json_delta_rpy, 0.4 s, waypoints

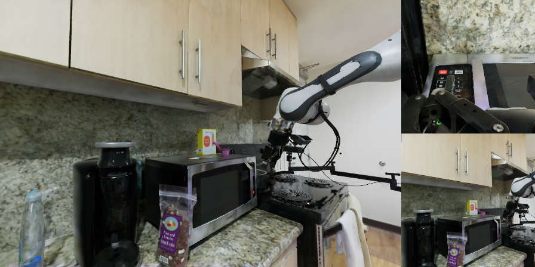R 441 -319 250, 32 -8 -95, 29 96 1, 88. Camera 365 438 373, 47 -88 5, -88 -48 -1

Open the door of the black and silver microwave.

{"arm": {"position": {"x": 13.4, "y": -10.8, "z": 1.4}, "rotation": {"roll": -0.7, "pitch": -0.5, "yaw": -1.0}}}
